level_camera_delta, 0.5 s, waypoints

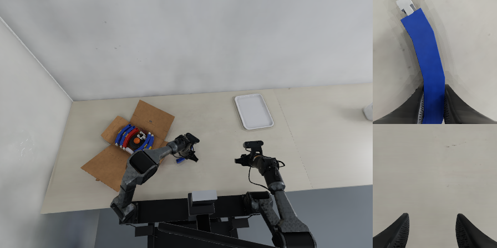R 305 912 314, -3 90 44, 100 1 6, 49. L 0 1044 378, 8 99 10, 78 0 -63, 18. Camera 1070, 0 87 49, 100 0 0

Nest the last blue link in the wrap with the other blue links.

R500500500500500500501 L500476504501499499482
